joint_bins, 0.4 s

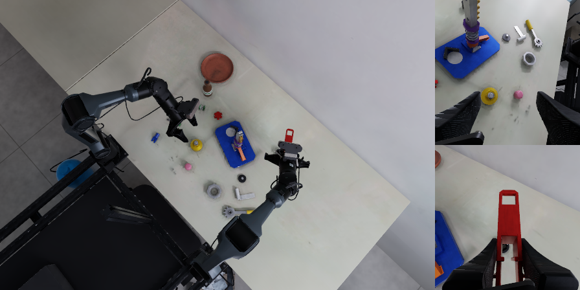R joints 1 115 -79 52 30 -74, 510 -207 133, 59 40 -70, 57 -82 1, 31. L joints -13 94 -64 -45 64 67, 282 90 192, 1 -65 -76, -87 -38 31, 78. Camera 105 -255 1337, 18 20 -96, 73 -68 0

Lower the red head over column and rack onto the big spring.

144 110 103 102 177 149 0 128 128 128 128 128 128 200
